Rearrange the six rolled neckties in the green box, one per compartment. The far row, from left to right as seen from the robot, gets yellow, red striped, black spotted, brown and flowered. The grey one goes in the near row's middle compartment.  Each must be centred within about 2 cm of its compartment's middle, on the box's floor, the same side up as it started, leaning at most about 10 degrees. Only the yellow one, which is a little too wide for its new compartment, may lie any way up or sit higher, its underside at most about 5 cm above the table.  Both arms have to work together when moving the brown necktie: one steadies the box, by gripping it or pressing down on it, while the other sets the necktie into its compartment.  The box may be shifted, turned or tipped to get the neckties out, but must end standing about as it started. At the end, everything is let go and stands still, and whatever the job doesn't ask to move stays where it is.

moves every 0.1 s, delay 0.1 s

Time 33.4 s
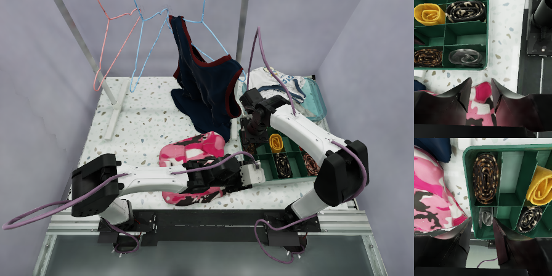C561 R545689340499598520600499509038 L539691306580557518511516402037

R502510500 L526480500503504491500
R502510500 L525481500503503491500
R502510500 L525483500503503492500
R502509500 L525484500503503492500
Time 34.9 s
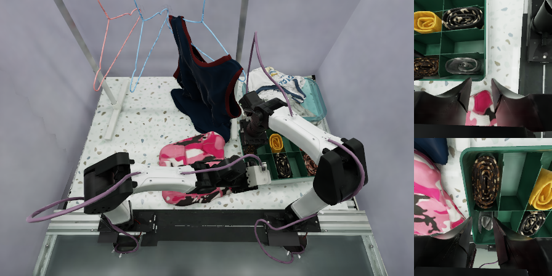C561 R545692341499598521600499509038 L544691306582554517510517402037

R502504499 L512484500502502495500
R502504499 L511486500502502495500
R502503499 L510487500502502496500
R502501499 L509488500502502496500
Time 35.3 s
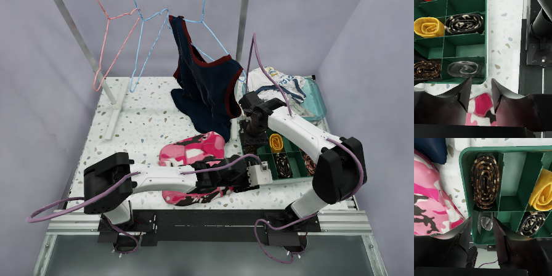C561 R545693341499598520599499510038 L545690306583553518510517402037

L509488500502502496500
L509488500502502496500
L509488500502502496500
L509488500502502496500
L508489500501502496500
L506492500501502497500
L503497499
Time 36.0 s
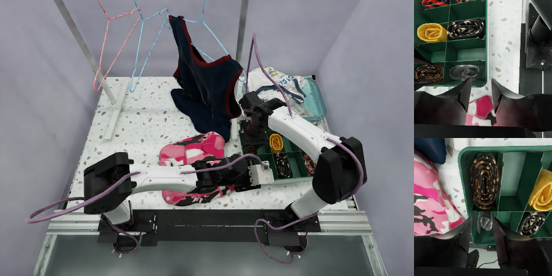C561 R545693341499598520599499510038 L547688306585550517509518402037

hold
hold
R500505501 L504504499
R500510502501500501500 L507508500
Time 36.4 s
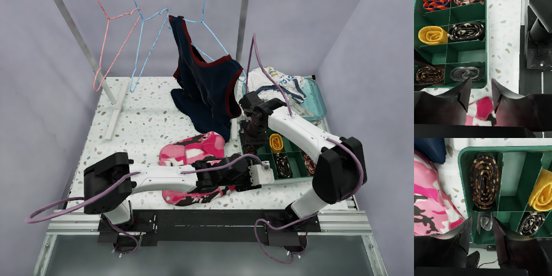C561 R545693341499598520599499510038 L547688306585550517509519402037

R500515504 L510513499
R499517507503500502500 L511515499
R497511509503500502500 L509509499
R495509509504500503500 L509506500
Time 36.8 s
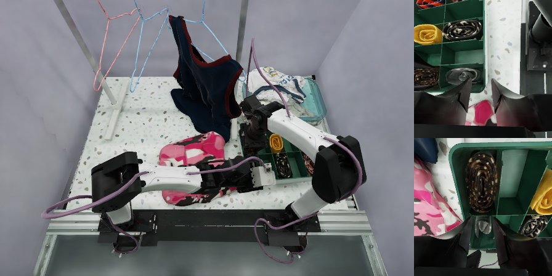C561 R547698340500598519599498510038 L550693306584552516507518402037

R495508508503500502500 L509503501
R496508506503500502500 L509503501
R497506506502500502500 L507504501
R498505503 L506505501500499499480
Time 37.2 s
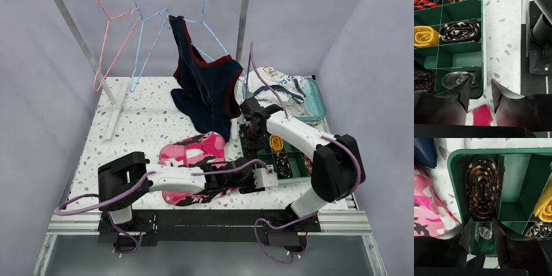C561 R546700341499598520599499510038 L552695305585551516507518402037

R499505501500500501500 L506505502500499499480
R500506498499500500500 L507505502500499499485
R500504498 L506505501
R499503499 L504502501
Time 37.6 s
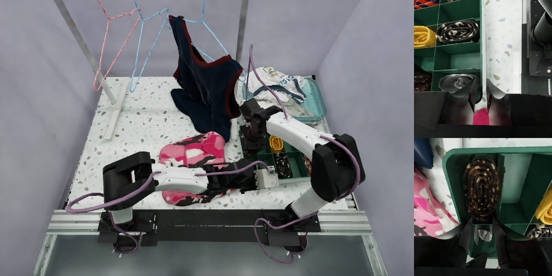C561 R547702340499598519600499510038 L554697306585551516507518402017

L502500501
R498500501 L501498502
R498499501 L501498502
R498500501 L501499502
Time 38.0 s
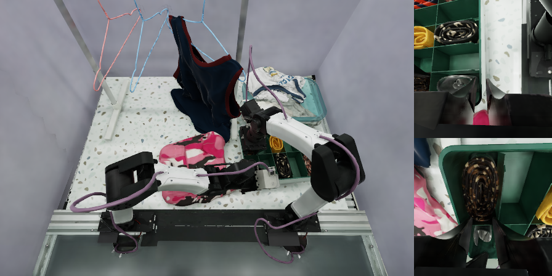C561 R547702340499598519600499510038 L554697305585550515507519402017

R498499501 L500499502
R498499501 L500499502
R498499501 L500499502
R498499501
R498499501
R498499501
R498499501
R498499501
R498499501 L500499501500499500495
L500499501500499500495
L500500501500499500495
L500500501500499500495
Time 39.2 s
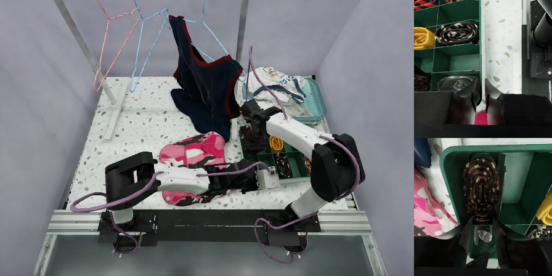C561 R547702340499598519600499510038 L554697306585550516507519402011

L499501500499499500495
L499501500499499500495
hold
hold
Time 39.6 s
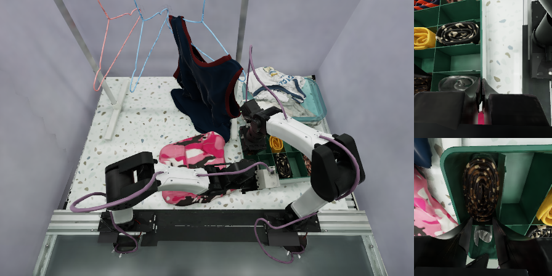C561 R547702340499598519600499510038 L554697306585550516508519402004

hold
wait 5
R500502500 L500500500
R500505499
R499507500
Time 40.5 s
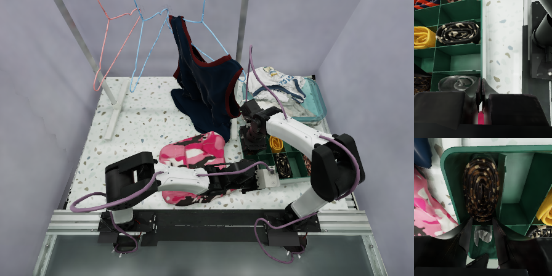C561 R547702340499598520600499510038 L554697306585550516508518402003

R500509499
R500509500
R501511501
R501510500
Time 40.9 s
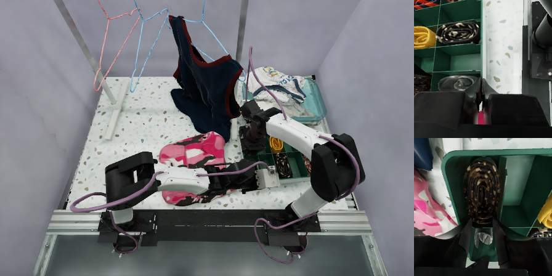C561 R546703341498598521600500510038 L554697306585550516508518402003

R501509499
R501508497
R501507498
R501507498
R501507498
R501507498
R501507498
R501507498
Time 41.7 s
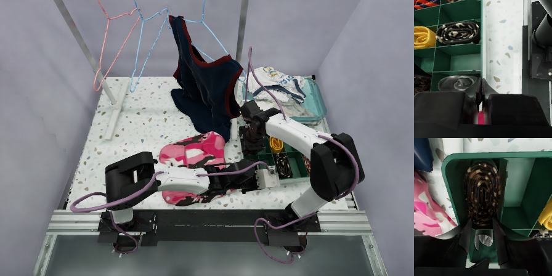C561 R546704341498598521600499510038 L554697306585550516508518402003

R501506498
R500502499
hold
hold
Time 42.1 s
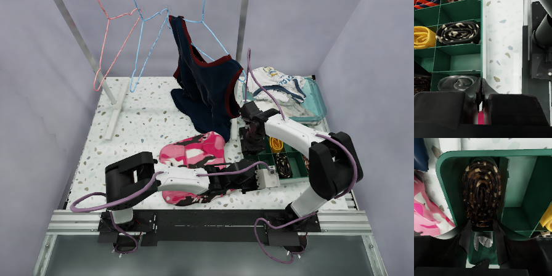C561 R547705341499598519600499510038 L554697306585550517508518402003

R500502500500500500494
R500502500500500500494
R500502500500500500494
R500501500500500500504
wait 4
R497494504505499500500
R494488508510498501500
R495486510514499502500
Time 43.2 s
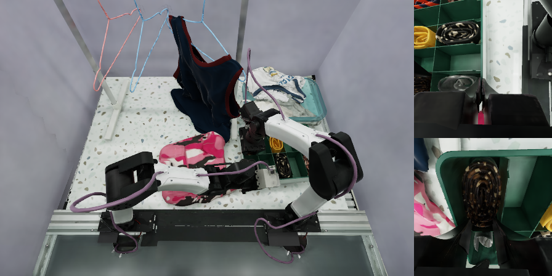C561 R547705341499598520600499510038 L554697306585550517509518402003

R494484512518499502500
R494484512520500503500
R494483511521500503500
R496479507518500502500
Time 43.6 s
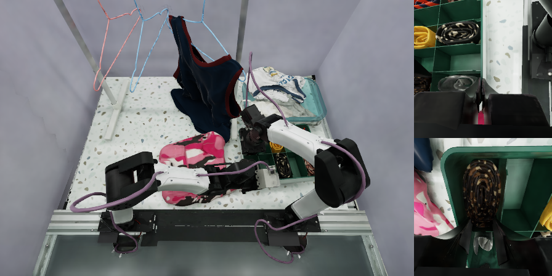C561 R546705341498595532599499511037 L554697306585550517509518402003

R498476504515500501500
R498470502514500501500
R499466501515501501500
R500461502517501502500
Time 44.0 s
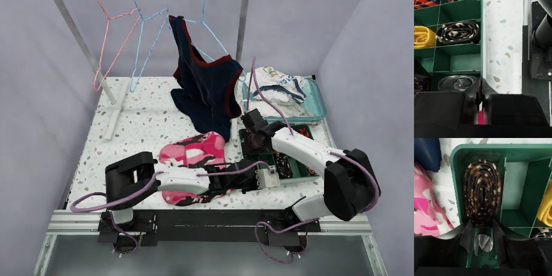C561 R546700340496590543599499512037 L554697306585550516509518402003

R501458502518502501500
R499452507518502502500
R497447511517503503500
R496443514516503504500
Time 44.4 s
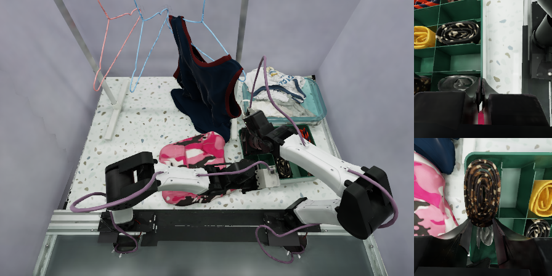C561 R545692340494585553599500512037 L554697306585550516509518402003

R496449514514503503500
R502444510511503502500
R509441506508504501500
R511449503506504500500
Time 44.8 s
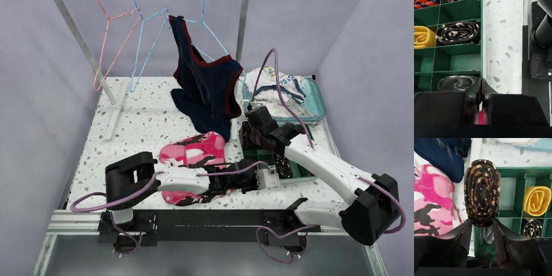C561 R543680343492580559599502511037 L554697306585550516509518402003

R525455501505503499500
R539466497504502498500
R541472497503502498500
R540478496503499498500
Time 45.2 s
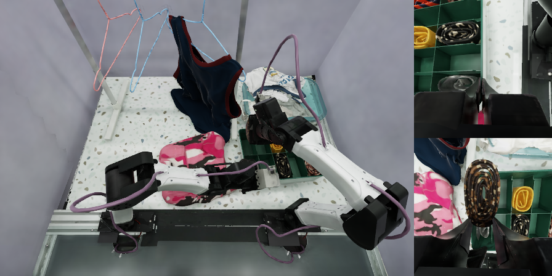C561 R552674344496580560600501506037 L554697306585550516509518402003

R538487495503496498500
R542496495501496498500
R534499495501496498500
R531500495501495498500
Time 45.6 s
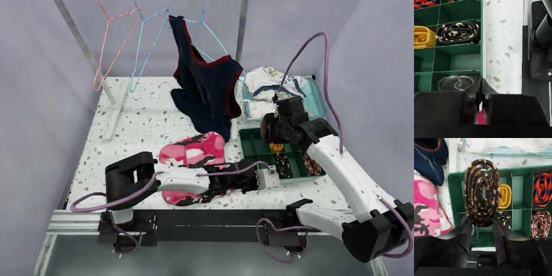C561 R566675343499581559600500503037 L554697306585550516509518402003

R530501496501493498500
R537503495501493498500
R529498498503495499500
R527494502505493499500
